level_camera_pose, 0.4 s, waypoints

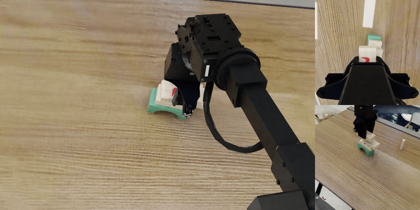R 140 636 308, -1 100 1, 4 -1 100, 27. Camera 729, 15 90 40, 99 -16 0
R535659327499600501504499600027

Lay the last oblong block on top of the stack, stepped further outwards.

R541660329499600501512499599016
